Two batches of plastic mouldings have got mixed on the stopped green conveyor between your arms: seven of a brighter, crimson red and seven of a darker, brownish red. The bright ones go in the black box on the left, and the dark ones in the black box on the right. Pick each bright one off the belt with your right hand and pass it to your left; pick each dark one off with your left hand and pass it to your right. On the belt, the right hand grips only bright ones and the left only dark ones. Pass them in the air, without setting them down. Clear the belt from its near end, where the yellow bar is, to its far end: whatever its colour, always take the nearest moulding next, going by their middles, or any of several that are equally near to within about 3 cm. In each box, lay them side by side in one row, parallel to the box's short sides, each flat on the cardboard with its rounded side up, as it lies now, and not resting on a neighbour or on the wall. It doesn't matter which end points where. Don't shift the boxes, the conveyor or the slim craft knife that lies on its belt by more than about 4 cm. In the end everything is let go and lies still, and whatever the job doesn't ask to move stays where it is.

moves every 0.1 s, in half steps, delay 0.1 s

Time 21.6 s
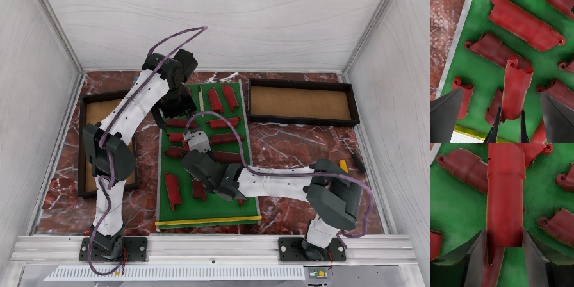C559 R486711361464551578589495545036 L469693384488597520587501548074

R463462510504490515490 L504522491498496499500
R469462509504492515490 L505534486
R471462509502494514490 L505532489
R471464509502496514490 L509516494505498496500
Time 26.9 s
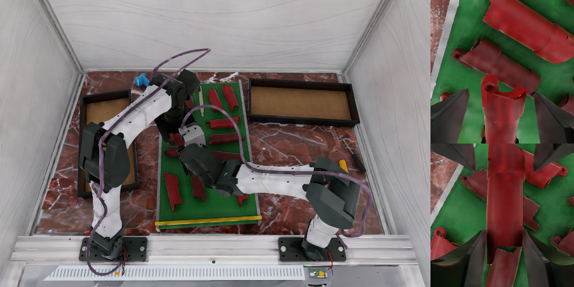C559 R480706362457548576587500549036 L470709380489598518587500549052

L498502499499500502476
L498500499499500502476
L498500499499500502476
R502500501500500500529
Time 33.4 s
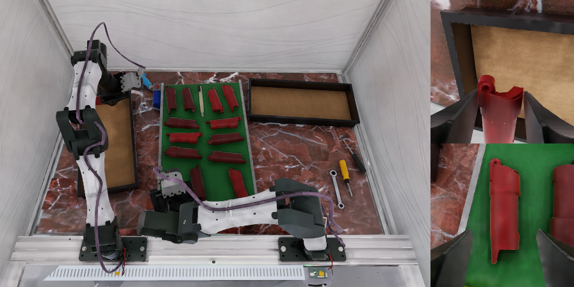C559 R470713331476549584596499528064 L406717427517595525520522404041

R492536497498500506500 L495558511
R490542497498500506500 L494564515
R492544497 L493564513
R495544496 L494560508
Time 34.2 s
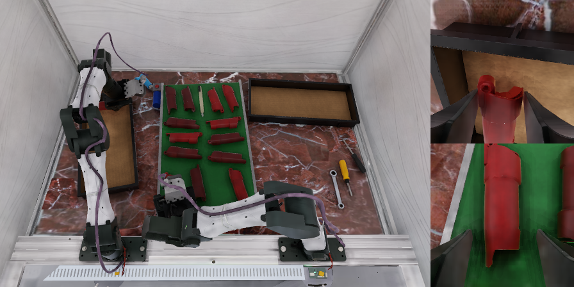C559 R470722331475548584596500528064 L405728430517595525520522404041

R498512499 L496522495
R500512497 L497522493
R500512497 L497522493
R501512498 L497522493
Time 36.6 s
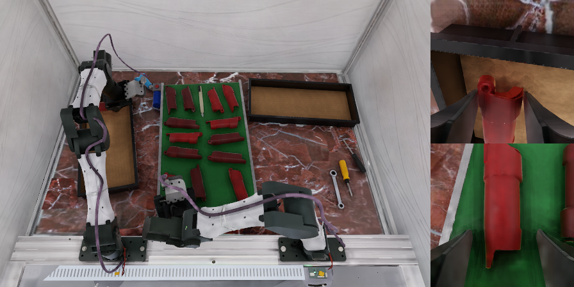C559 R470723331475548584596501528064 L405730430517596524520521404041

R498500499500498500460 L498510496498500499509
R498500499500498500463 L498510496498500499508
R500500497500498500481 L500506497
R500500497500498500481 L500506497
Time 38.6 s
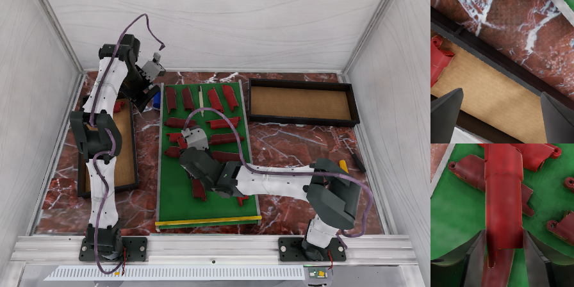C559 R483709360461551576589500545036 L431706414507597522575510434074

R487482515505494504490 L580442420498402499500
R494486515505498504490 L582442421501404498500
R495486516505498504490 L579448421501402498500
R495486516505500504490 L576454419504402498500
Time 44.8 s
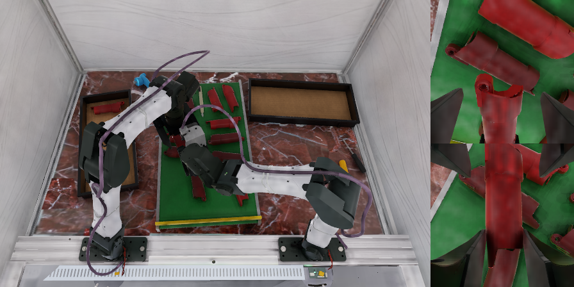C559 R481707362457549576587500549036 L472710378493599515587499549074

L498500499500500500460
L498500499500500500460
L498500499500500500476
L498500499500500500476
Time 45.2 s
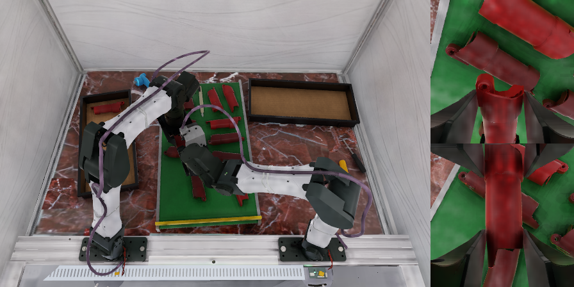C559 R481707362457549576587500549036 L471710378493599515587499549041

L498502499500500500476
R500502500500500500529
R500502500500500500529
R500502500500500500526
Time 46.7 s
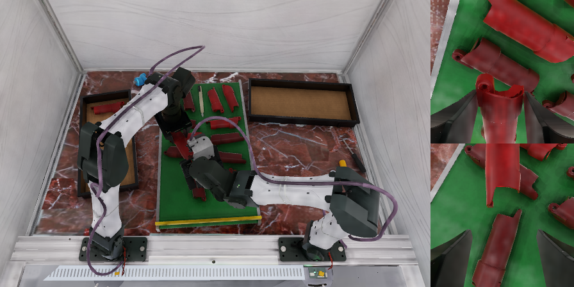C559 R488704350454548575586501551064 L468707382494598518588497548041

R650498436500532493500 L410498563493584510490
R661522448500536490500 L411506554490596510490
R666534457501538488500 L412506550490604510490
R642558472502534487500 L414504551493606510490
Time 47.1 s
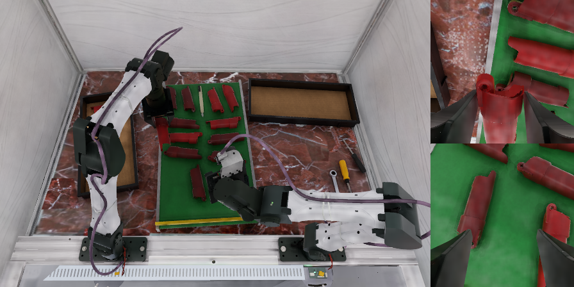C559 R507700339460547579590505543064 L453704392496598519598501518041

R616572483502530487500 L414506554496608509490
R575572495502522487500 L414510551497608508490
R547560500503514490500 L414514551497608508490
R524530500505510494500 L415516549498610506490
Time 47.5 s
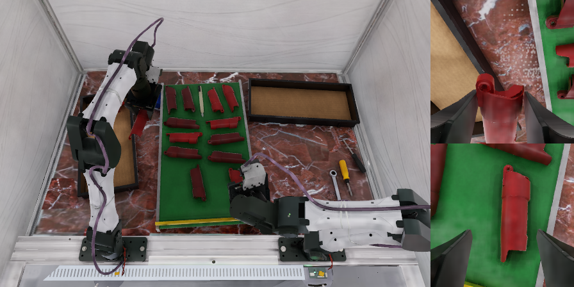C559 R522709336471549582595502532064 L439702400500598520596506473041

R513514502505508496500 L415518549499610504490
R506502502506506499500 L416522551500610503490
R506502502507504497500 L416526551502610501490
R506502502505504496500 L416536551502608501490
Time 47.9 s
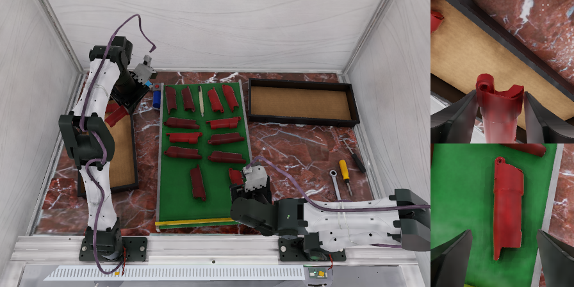C559 R523711336473549583595501531064 L423702406505598520574510433041

R509502501505504496500 L419544547501608498490
R509504501505504496500 L435564542500596497490
R509504501505504496500 L451580536501582496490
R509504501505504496500 L480580528499558494490
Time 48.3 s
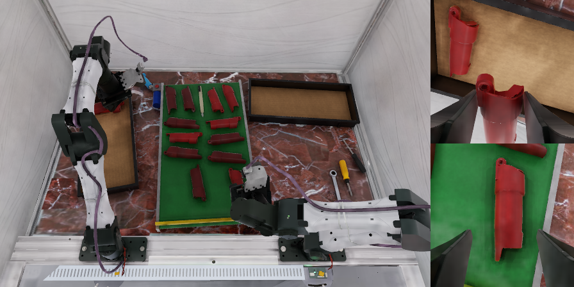C559 R523711336472549583595502531064 L409706412510598517539512408041

R509504501505504494500 L501574523500540493490
R512504501505504494500 L511558525501524491490
R510504500504504495500 L512544524501514491490
R510504500504502495500 L512534521501508491490
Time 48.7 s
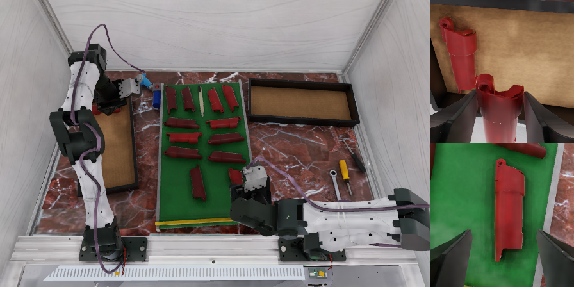C559 R523711336473548583595502530064 L406713413513598514522511403041

R510504500504502495500 L510530517500506493490
R510504500504502495500 L509530514500506493490
R509504501504502495500 L511530513500506493490
R509504501504502495500 L511530513499504492490
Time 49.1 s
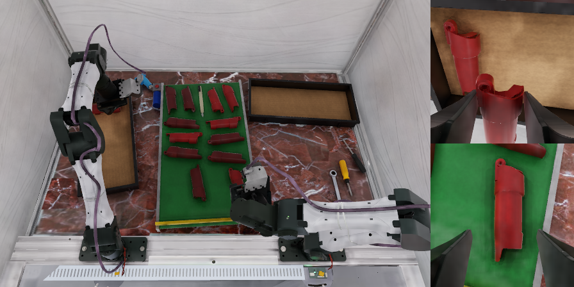C559 R523711336473548583595502530064 L406713414513598515520512403041

R509502501504502495500 L510528510499504492490
R509502501504502495500 L511524513499504492490
R507502500504502495500 L511526513499504492490
R507502500504502495500 L511526513499504492490
R509502501504502495500 L511524513499504492490
R509502501504502495500 L509524511499504492490
R507502500504502495500 L509526511500504493490
R507502500504502495500 L509524511500504493490
R507502500504502495500 L509526511497504493490
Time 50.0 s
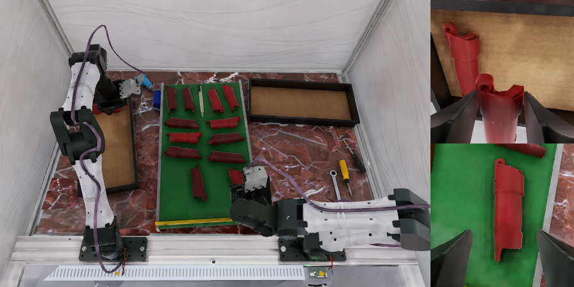C559 R523711336473548583595502530064 L406714414514598514520511403041

R507502500504502495500 L509524511497504493490
R507502500504502495500 L509522511497504493490
R507502500 L509522511500504493490
R507504500 L509522511500504493490
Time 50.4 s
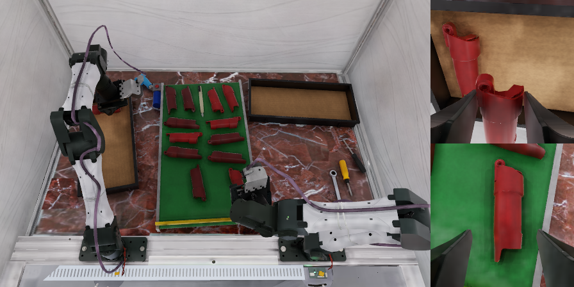C559 R523711336473547584595501530064 L406714414514598514520511403041

R507504500 L509522511500504493490
R507504500 L510522510497504493490
R507504500 L510522510497504493490
R507504500 L510522510500504493490
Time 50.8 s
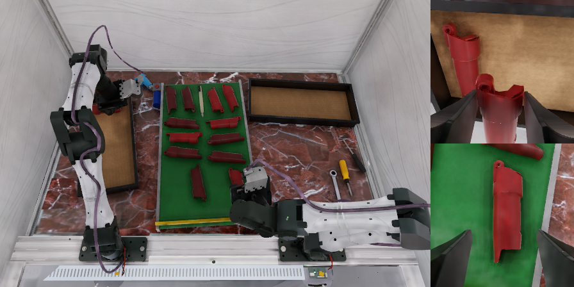C559 R523711336474547584596501529064 L406714414514598514520511403041

R506504499 L509522511500504493490
R506512499 L507530510496504495490
R506518499 L507538510494502498490
R506532499 L506556512494502498490
R503542500 L507572515
R497544500 L507584515
R494544501 L505592516
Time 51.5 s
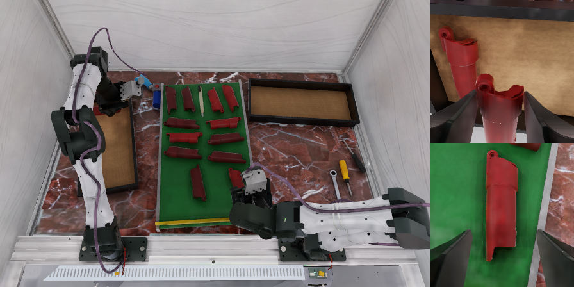C559 R525716336476548584596497529064 L406718414514598513520510403041

R489534502501500506500 L507586517
R489526502500500507500 L505576521
R487514501501500508500 L506560519
R489508502500500507500 L505550516
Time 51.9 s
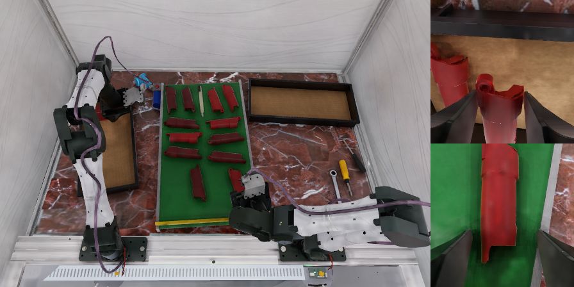C559 R525723336476548584596496529064 L406726415514598512520509402041

R492504501501500506500 L506542512
R494502501 L507540507
L508536506
L508536506
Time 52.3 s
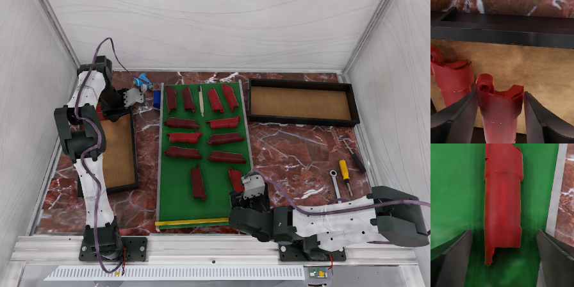C559 R524723336475548584596498529064 L406727416514598514520511403041

L506534505
L506534505
L506536505
L506534505
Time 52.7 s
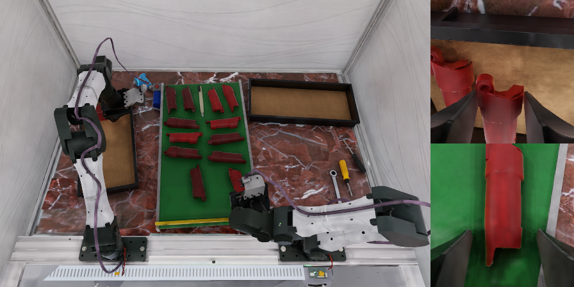C559 R524723336475547585596499529064 L406727416514598514520511403041

L506534505
L506534505
L506534505
L506534505
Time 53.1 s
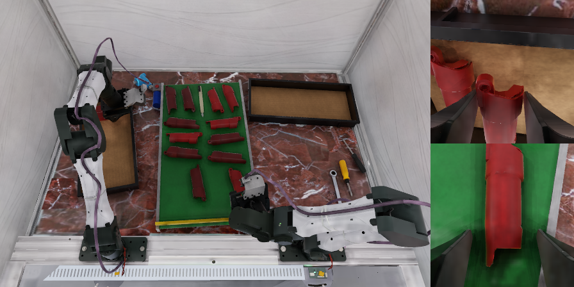C559 R524723336475547585596499529064 L406728416514598514520511403041

L506530505
L508516506
L507500507
L504492508
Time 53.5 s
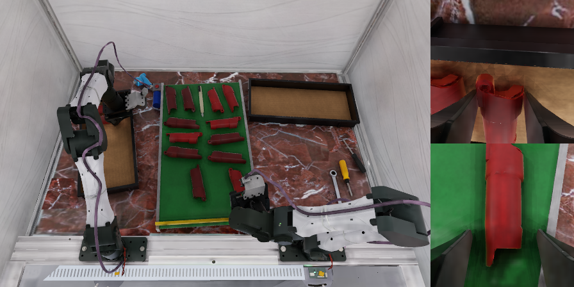C559 R524723336475547585596499529064 L406733415514598510520507402041

L505492506
L504492505
L505492506
L504492505
L506492505
L506492505
L506492505
L504492505
L504492505
R500500500500500500460 L504492505503502500514
R500500500500500500460 L504492505503502500509
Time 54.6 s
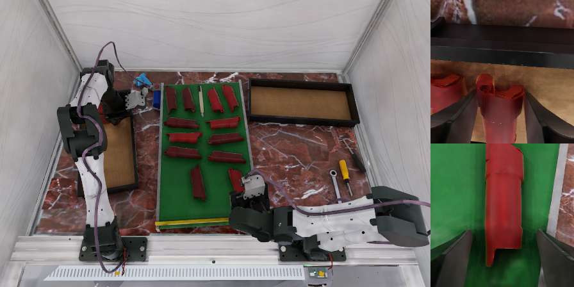C559 R524723336475547585596499529059 L406733416514598511520508402041

R498500499500500500463 L504492505503502500508
R498502499497498500481 L504494501
R498500499497498500481 L506494499
R498502499497498500481 L504494498
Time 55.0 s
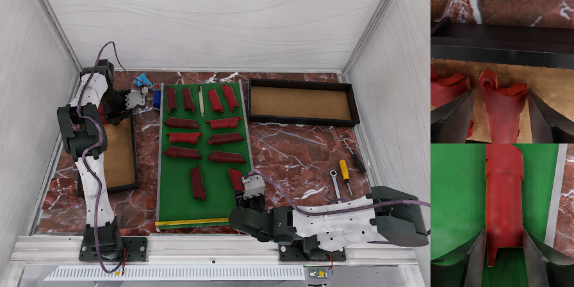C559 R524723336475547585596499529036 L406733417514598512520509402050

L503494500
R498486499 L504478498
R498470499 L504462495
R492428501 L509416491501498498500
R482388504 L512374487501494498500
R437378529500490503490 L540358475501470498525
R412396550498486499490 L569362456495446496525
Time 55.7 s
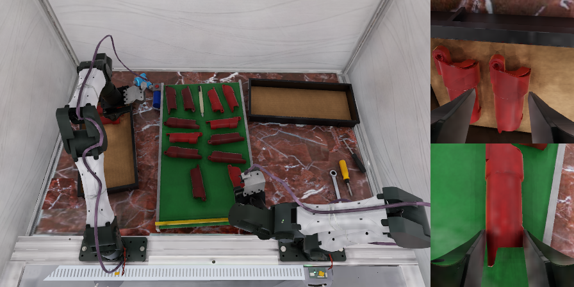C559 R522714336473546585596501530036 L406724418514598514521511403053

R388442570499480492490 L593390436492426494517
R361464577497472493490 L601400435492414494500
R342474578499468502490 L594412435496404495500
R334468583500466510490 L584422435496398495500
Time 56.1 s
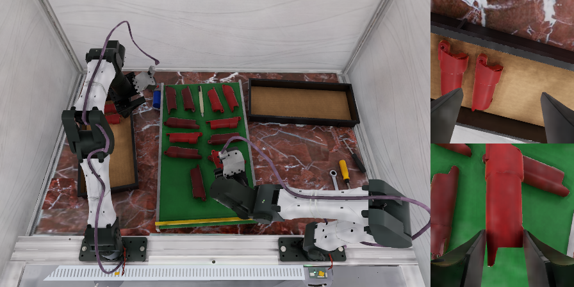C559 R508708346474550582594494534036 L421710413512598515547508412074

R341458580504470518490 L581436435496394495500
R354462575506472519490 L578446436498392496500
R393468556505478516490 L578454436499392494500
R421468544505484516490 L580454437501392496500
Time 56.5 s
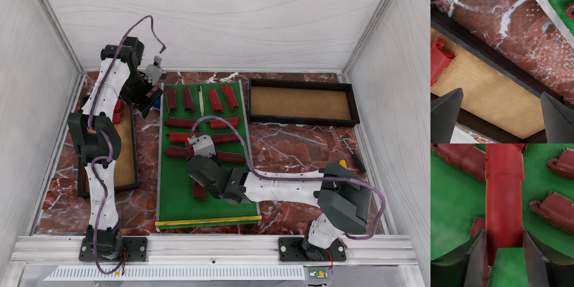C559 R489711357465552578590494544036 L435703405507598516580504440074

R449460530505488516490 L583456439505394496500
R462456522505492516490 L582458441507392497500
R468454517505494516490 L580466437507392497500
R471456516505496514490 L579468439510392497500
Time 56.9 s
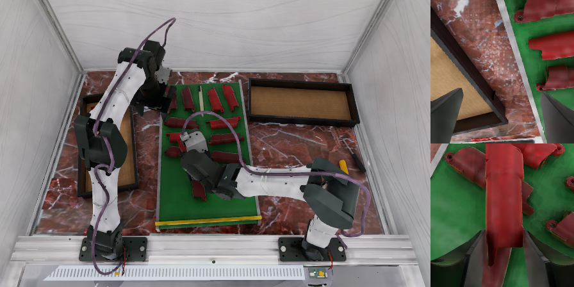C559 R484712360462552576588495548036 L451700396501599517598502481074

R473456517505496514490 L575478438508394499500
R474458516505496514490 L571486440510398500500
R477460515505496514490 L556506447512412501500
R477462515505496514490 L542526452510426503500
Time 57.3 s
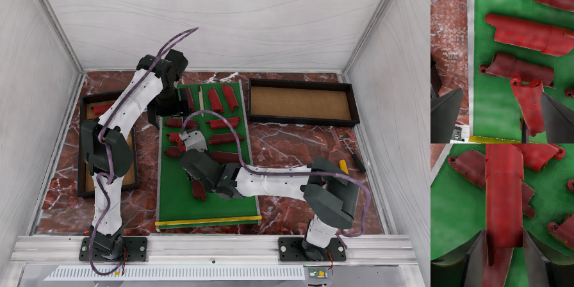C559 R483711360461552576588495548036 L465700386495598516597501524074

R477462515503496512490 L522536469510448503500
R478462514503496512490 L513538489516466502500
R478462514503498512490 L503526507517478500500
R479462515503498512490 L499512512520486500500
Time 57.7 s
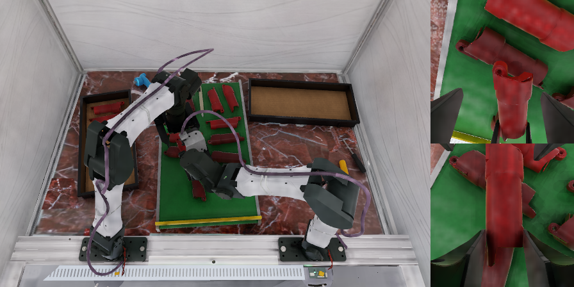C559 R483711360460551576587495548036 L471709377489599511590505544074

R479462515503498512490 L500492517520490500500
R479462515503498512490 L497482518518492498500
R479462515503498512490 L497478515516494499500
R479462515503498512490 L495478511513496502500
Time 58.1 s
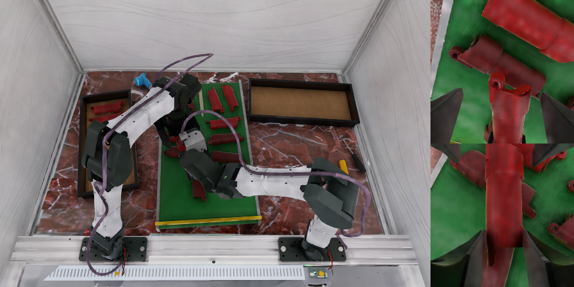C559 R483711360460551576587496549036 L471712378489598514588503547074

R481466513505498511490 L493480507512496501500
R487476508504498508490 L491480506510496503500
R490488503502498504490 L491480506510496503500
R494492501 L491480506510496503500
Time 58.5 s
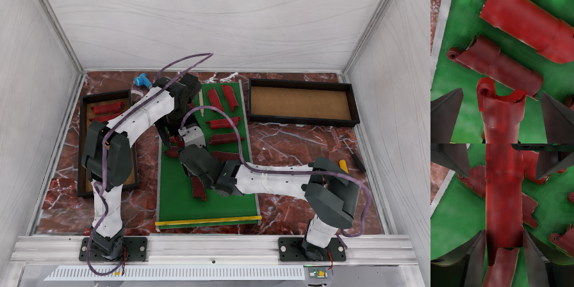C559 R481707362458549577587498549036 L471712378490598514588502548074

R494492501 L491480506510496503500
R497494500 L491480506510496503500
R497496500 L491482506510496503500
R497496500 L494488505508498503500
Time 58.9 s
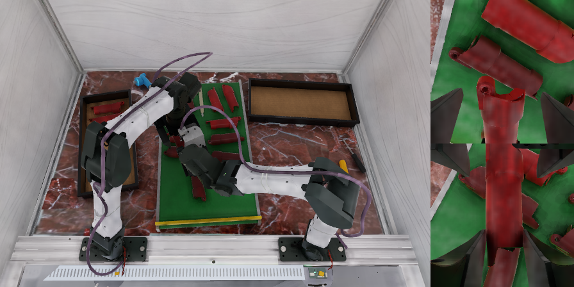C559 R481707362458549577587499549036 L471710379489598517587502549074

R497496500 L496496502
R497496500
R497496500 L500504500
R497496500 L500504500
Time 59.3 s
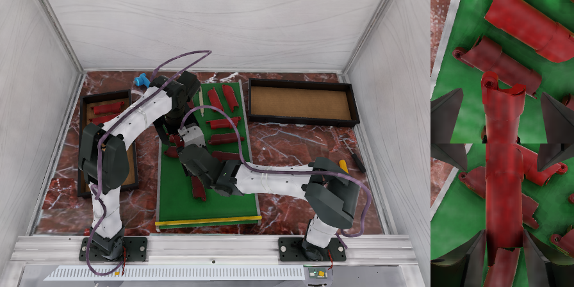C559 R481707362458549577587499549036 L470709379488597519587501549074

R497496500 L500504500
R499496502 L500504500
R499496502 L499504502
L499504502
L499504502
L500504500
L500504500
L500504500
L500504500
L500506500497500500486
L501508498497500500486
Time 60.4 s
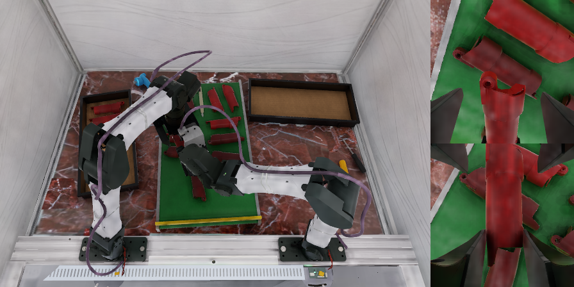C559 R480707362457548576587499549036 L470709379488597519587501549072

L501508498497500500460
L501508498497500500460
L501508498497500500465
L500508497497500500476
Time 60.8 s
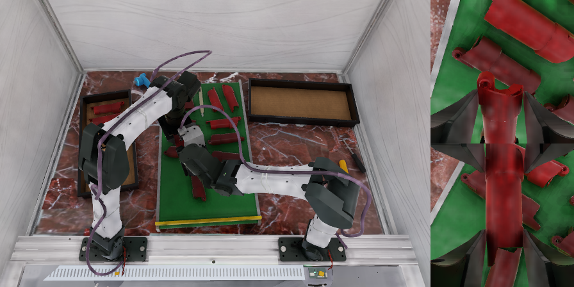C559 R480706362457548576587499550036 L470709379488597520587501549041

L500508497497502500476
L500508497497502500476
R501498498502500501529 L500508497
R501498498502500501529 L500508497
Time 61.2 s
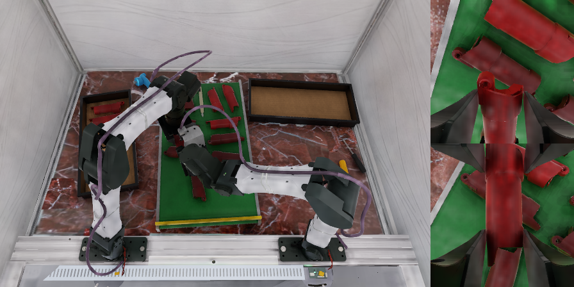C559 R480706362457548576587499550037 L470709379488597520587501549041

R503500500500500500526 L500506497
R503502500
R504502498
R504502498
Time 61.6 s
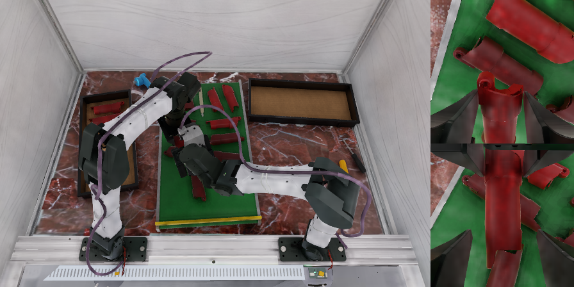C559 R480706362457548576587500550064 L470709379488597519587502549041

R504502498
R511500485
R518498471
R545488441498496499500 L494498515
R575480413498494496500 L487494528
R607482434493476493510 L464484546500520500490
R625482474489460487510 L439474557500538500490
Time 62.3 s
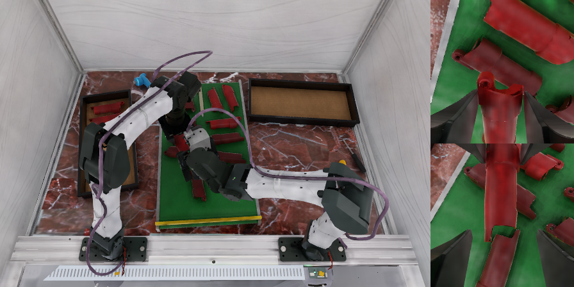C559 R485701356453546575585501552065 L470709380488597519588501547041

R625498521486446482508 L413472556497560500490
R618516541483436475500 L405474550497578500490
R595534532481422472500 L410482543498590499490
R581544521478412469500 L416486541500598497490
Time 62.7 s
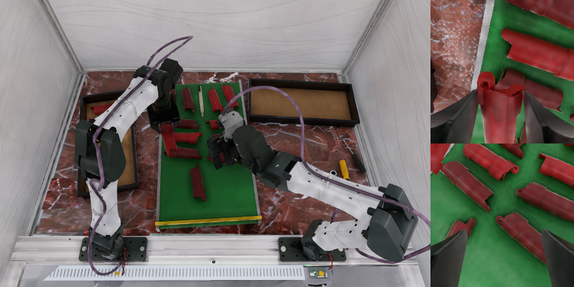C559 R506692365444547569578501563073 L457706388492597521597503526041

R571528524479406475500 L420484543502602494490
R565512532481402479500 L420482543505602494490
R552514523482408484500 L420484546505604494490
R544522504479416488500 L421488544505604494490
